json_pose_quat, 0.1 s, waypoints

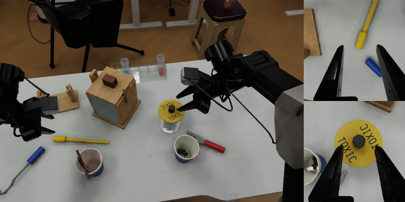R 396 -129 158, 13 70 -70, 98 -18 0, 42. L 398 272 130, 17 -31 -93, -98 -11 -14, 42. Camera 74 13 688, 54 -9 -84, -16 -99 0
{"right": {"position": [0.396, -0.129, 0.158], "rotation": [0.245, -0.710, -0.590, -0.296], "gripper": 0.042}, "left": {"position": [0.398, 0.272, 0.130], "rotation": [0.060, 0.724, -0.666, 0.170], "gripper": 0.042}}

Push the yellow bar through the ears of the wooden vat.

{"right": {"position": [0.395, -0.129, 0.158], "rotation": [0.248, -0.711, -0.587, -0.298]}, "left": {"position": [0.397, 0.285, 0.104], "rotation": [0.055, 0.706, -0.692, 0.137]}}
